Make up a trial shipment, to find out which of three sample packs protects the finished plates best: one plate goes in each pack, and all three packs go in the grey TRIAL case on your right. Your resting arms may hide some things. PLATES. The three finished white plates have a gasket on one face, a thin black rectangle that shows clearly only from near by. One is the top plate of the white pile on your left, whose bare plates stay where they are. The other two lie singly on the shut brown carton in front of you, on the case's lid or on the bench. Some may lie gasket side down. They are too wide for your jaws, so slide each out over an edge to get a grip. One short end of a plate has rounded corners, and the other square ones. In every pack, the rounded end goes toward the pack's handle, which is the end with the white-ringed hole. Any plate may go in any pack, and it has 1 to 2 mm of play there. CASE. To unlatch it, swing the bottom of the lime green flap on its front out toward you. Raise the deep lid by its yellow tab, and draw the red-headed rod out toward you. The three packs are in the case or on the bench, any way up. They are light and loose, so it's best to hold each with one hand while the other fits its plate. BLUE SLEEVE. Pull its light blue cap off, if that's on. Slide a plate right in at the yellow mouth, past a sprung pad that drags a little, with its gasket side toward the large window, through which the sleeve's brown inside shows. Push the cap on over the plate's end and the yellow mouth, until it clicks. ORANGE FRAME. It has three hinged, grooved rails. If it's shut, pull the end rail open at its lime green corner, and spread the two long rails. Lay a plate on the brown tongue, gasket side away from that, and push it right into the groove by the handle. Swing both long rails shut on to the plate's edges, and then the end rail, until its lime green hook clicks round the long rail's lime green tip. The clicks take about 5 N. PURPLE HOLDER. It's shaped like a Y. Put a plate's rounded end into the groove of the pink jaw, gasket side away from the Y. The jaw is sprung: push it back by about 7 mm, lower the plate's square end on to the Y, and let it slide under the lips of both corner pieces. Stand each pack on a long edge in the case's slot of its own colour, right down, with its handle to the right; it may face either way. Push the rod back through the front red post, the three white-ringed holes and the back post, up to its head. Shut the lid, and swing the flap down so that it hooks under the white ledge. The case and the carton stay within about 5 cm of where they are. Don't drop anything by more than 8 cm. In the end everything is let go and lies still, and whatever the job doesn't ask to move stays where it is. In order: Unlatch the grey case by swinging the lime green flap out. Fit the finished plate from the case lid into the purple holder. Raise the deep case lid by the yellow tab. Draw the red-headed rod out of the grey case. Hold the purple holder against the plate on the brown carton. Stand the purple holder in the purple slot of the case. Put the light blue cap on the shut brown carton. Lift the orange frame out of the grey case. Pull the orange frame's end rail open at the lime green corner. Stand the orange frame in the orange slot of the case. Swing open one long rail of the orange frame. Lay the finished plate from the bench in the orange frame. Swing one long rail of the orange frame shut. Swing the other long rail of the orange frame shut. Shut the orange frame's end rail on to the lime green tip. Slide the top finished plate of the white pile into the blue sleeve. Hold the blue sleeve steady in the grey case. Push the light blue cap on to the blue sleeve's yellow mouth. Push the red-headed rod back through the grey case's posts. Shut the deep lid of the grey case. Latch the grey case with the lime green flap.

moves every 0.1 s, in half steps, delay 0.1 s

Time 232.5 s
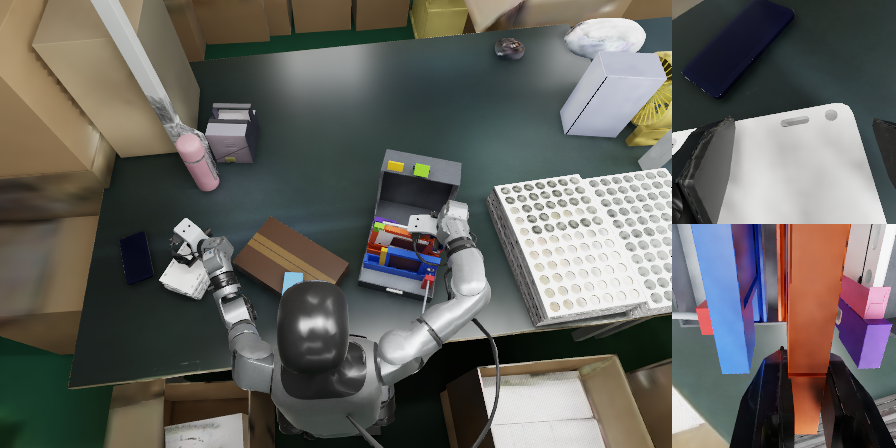C561 R560746367500600504525496597014e561689319 L386757372424557531547516587078e436730316

R508510496 L504510498
R508508498498500498490 L504508498
R502508500498502494490 L504508500
R500508500496502492490 L504508500
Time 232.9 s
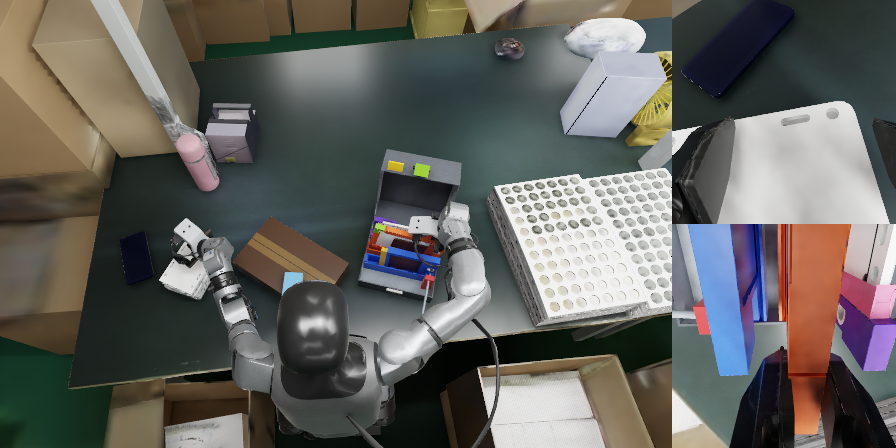C561 R561747366499600504524496597014e561689319 L386758372424558530547516587078e436731316

R496508500496502490490 L502506500
R496508502496500490490 L502504498
R498510502498500490490
R496512502498500490490
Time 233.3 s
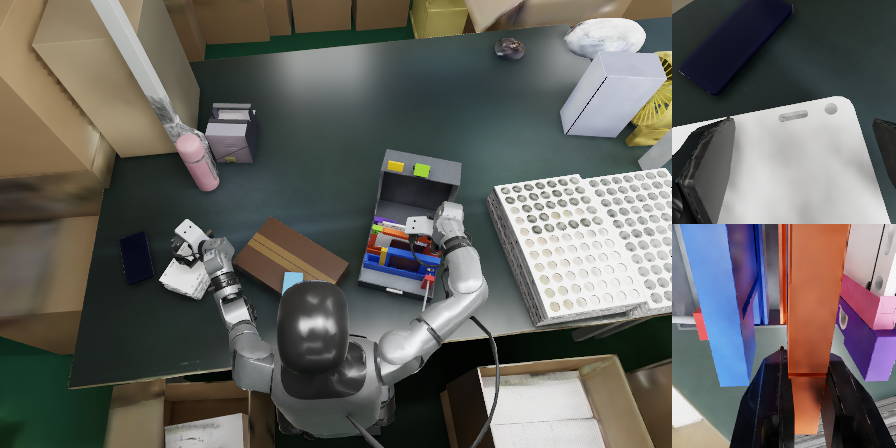C561 R560748367504600502525497597014e560690320 L386758372424558531548517586078e436731316

R496512502498498492490
R496512502
R498512500
R498514500
